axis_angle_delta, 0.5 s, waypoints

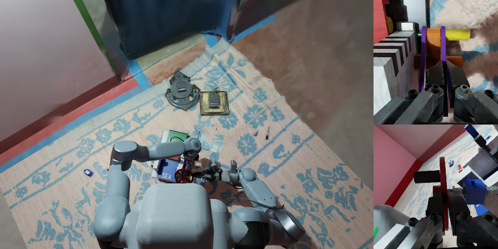R 249 -50 208, 5 99 -12, 69 -12 -71, 7. L 358 -44 71, -3 1 -100, -23 -97 0, 5. Camera 48 -24 1555, 35 0 -94, 0 -100 0

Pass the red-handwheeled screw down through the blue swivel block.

right position: 0.1 -0.2 -0.2; rotation: -0.31 -0.09 -0.95 0.6; gripper: 1.8
left position: 0.0 0.0 0.0; rotation: -0.15 0.90 0.41 0.1; gripper: 0.0
